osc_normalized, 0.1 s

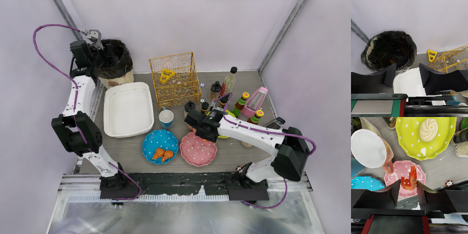R 204 -122 113, 45 -21 -87, -41 -91 1, 46. L 547 362 322, 96 -11 -25, -11 -99 1, 70. Camera -119 17 849, 51 2 -86, -1 -100 -3

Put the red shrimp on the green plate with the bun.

[0.050, -0.062, -0.019, 0.000, 0.003, -0.095, 0.95, -0.063, -0.040, -0.029, 0.009, 0.032, -0.057, -0.60]
